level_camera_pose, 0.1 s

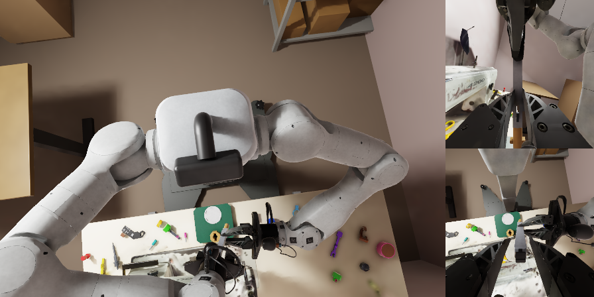R -9 767 -167, 14 95 27, 99 -13 -3, 41. L 6 829 -150, -99 -12 -5, -1 -26 97, 16. Camera 1047, 0 99 16, 100 0 0
R498692208514595527599487497041 L502707212401488495499474597016

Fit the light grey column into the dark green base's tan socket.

R498692208513595527599487497040 L502707212401488495499474597000
